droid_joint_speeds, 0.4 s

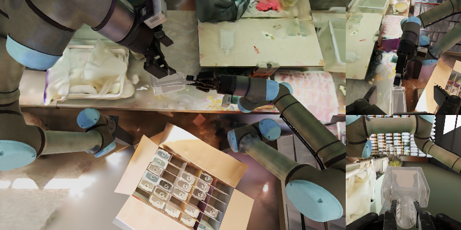R joints 111 -123 144 -195 -28 84, 113 -32 475, 10 99 -4, -3 4 100, 28. L joints 213 -73 -68 -95 80 -158, 72 34 662, 15 -56 -82, -98 -17 -6, 88. Camera -218 11 1063, 30 2 -96, 6 -100 0

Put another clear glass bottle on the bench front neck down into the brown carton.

[-0.06, 0.59, -0.01, -1.97, -0.09, 1.39, 1.00, 0.00, 0.00, 0.00, 0.00, 0.00, 0.00, 0.00]
